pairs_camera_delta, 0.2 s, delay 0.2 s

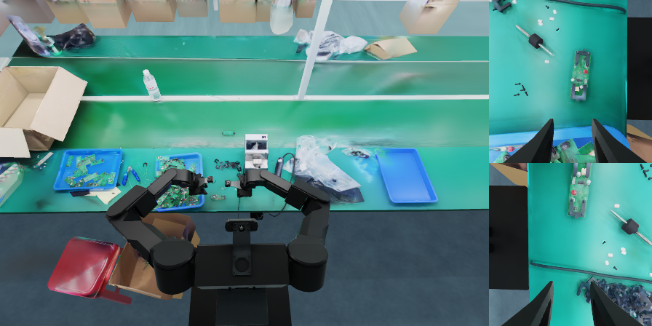R -26 154 1296, -34 49 80, -4 -86 51, 35. L -201 139 1296, 46 41 79, 5 87 -49, 36. Camera 1281, 2 -50 -87

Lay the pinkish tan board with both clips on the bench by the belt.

R: position x=+69 y=-16 z=-11 rotation rx=+1.1 ry=-0.3 rz=+0.7 grip=+2 | L: position x=+56 y=+25 z=+33 rotation rx=-0.1 ry=+1.6 rz=+1.0 grip=+1
